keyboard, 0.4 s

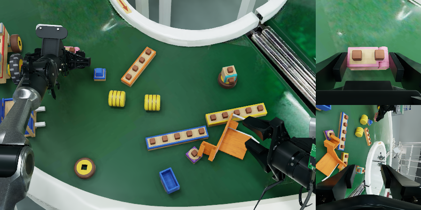R 190 823 330, -58 44 68, -21 -89 41, 52. L -248 972 624, 7 70 71, 100 0 -9, 63. Camera 1019, 0 90 43, 100 0 0

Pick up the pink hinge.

L> f1 x41
